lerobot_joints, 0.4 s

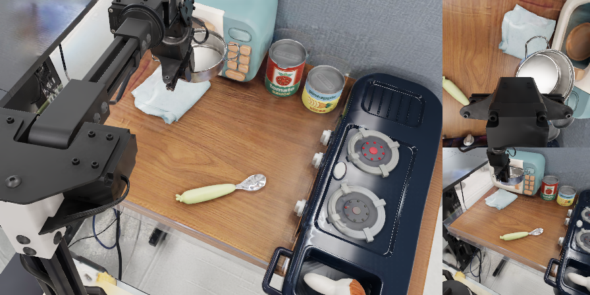R joints 16 15 4 0 60 -86, 365 101 144, 21 5 -98, 96 17 22, 7. Camera 17 -136 615, 46 23 -86, 45 -89 0
{"j1.pos": 15.9, "j2.pos": 15.2, "j3.pos": 3.8, "j4.pos": 0.0, "j5.pos": 59.6, "j6.pos": -85.5, "grip.pos": 14}

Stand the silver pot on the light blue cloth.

{"j1.pos": 24.7, "j2.pos": 20.6, "j3.pos": 0.7, "j4.pos": -2.4, "j5.pos": 57.9, "j6.pos": -72.4, "grip.pos": 0}
